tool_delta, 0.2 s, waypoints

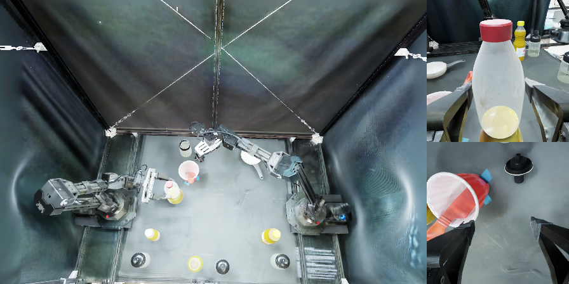R -21 1092 461, -27 96 -8, 71 25 65, 67. L -164 1056 283, 99 2 -13, -13 1 -99, 62. Camera 1250, 2 90 44, 100 -2 0

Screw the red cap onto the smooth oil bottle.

R520523528502501499501 L500485479501501499482
